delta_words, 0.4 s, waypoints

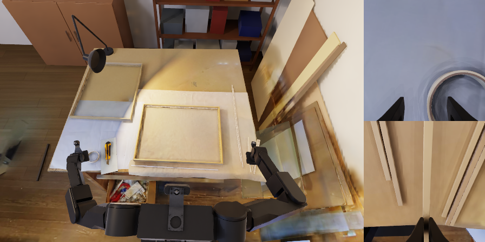R 447 1272 483, -2 100 -3, 99 2 -10, 4. L -632 1282 537, -13 85 51, 97 1 23, 39. Camera 1330, 0 85 53, 100 -1 0

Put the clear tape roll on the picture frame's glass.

R left 54 up 12 away 16 tipaway 2 ccw 14 tipleft 2 close 4 L right 5 down 33 near 3 tipnear 2 tipright 1 open 1
